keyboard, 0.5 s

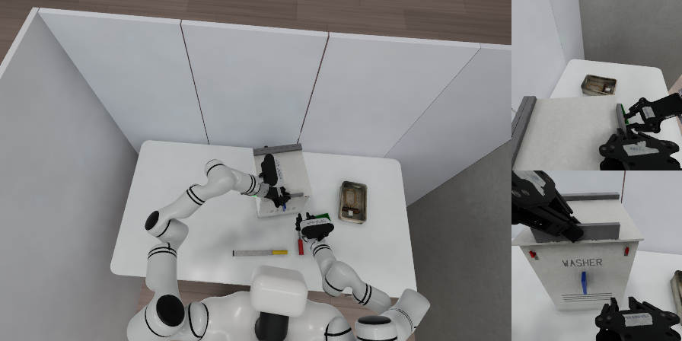R 202 1104 315, -11 67 73, 99 0 15, 24. L 127 995 354, 63 77 10, 15 0 -99, 7. Camera 1269, 2 91 41, 100 -2 0

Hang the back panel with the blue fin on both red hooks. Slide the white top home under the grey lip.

L> a1 w11 x7
